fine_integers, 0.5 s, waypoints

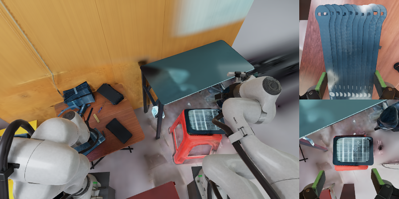R 347 -446 389, 47 2 -88, -1 -100 -2, 91. L 277 389 60, 0 0 -100, 72 69 0, 89. Camera -152 -7 1140, 57 -3 -82, -6 -100 -1
34652,-44645,38913,-30313,185,-7508,9080,27750,38888,6004,-12369,-28833,9,8883

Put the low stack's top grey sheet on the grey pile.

34652,-44647,38913,-30313,185,-7509,9080,27864,38498,3075,-12802,-28706,-111,7692
